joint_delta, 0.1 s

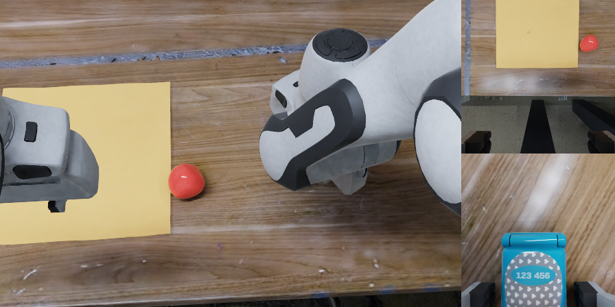R joints 7 31 4 -129 -4 159 -61, 512 -136 29, -2 1 -100, 86 51 -2, 63. L joints 1 -38 -1 -159 -1 120 46, 325 248 302, -2 0 -100, -1 -100 0, 78. Camera 28 31 906, 50 -3 -87, -7 -100 0

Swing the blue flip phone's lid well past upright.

R503502496502499501501501
